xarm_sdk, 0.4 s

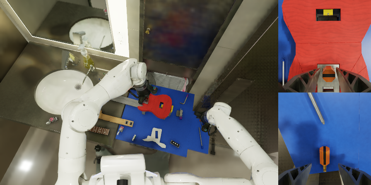R 361 -449 55, 24 -11 -96, 42 91 0, 33. L 473 -108 120, -7 -25 -96, -95 30 -1, 25. Camera 40 -39 1083, 44 -2 -90, -2 -100 1
right.set_servo_cartesian([361.4, -448.9, 54.5, 179.9, 15.3, 154.9])
right.set_gripper_position(323)
left.set_servo_cartesian([472.8, -107.9, 119.6, -179.7, -15.2, -107.5])
left.set_gripper_position(252)

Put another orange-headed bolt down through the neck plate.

right.set_servo_cartesian([367.1, -452.2, 33.7, 180.1, 15.1, 155.5])
right.set_gripper_position(329)
left.set_servo_cartesian([472.8, -107.9, 119.6, -179.6, -15.2, -107.4])
left.set_gripper_position(255)
